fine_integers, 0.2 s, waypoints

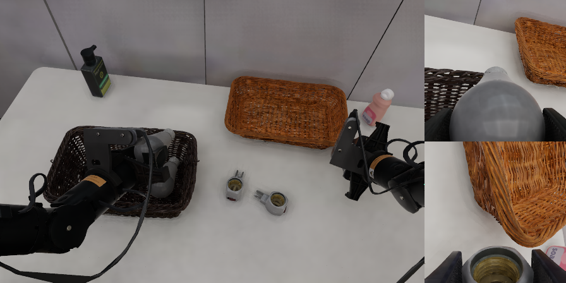R 419 -306 75, 71 15 -69, 71 -21 68, 46. L 297 108 176, 86 -27 -44, -12 -94 33, 58. Camera 0 -57 675, 56 8 -83, 15 -99 0
41933,-30642,7482,19551,16894,9699,4558,29722,10759,17618,24005,880,14117,5835

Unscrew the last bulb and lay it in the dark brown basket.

40649,-30086,6394,20492,16752,11162,4292,29616,13744,17826,25238,395,14927,5714
